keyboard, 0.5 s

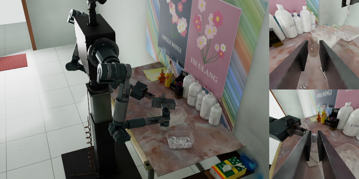R 183 1101 1507, -2 31 95, 99 14 -3, 11. L 132 1171 1611, 90 31 -31, -33 1 -94, 20. Base. Camera 1303, 0 56 83, 100 0 0

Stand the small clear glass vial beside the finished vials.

R> a44 r4 w74 i15 q9 l6 x5 L> x4
